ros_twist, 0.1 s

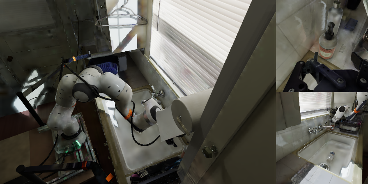R 601 -432 149, 34 -70 -63, -90 -44 0, 85. Camera 132 -757 1091, 33 64 -70, 89 -46 0

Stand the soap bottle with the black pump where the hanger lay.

twist: {linear: {x: 0.039, y: -0.075, z: -0.075}, angular: {x: 0.00, y: 0.00, z: 0.00}}
gripper: {position: 0.085}
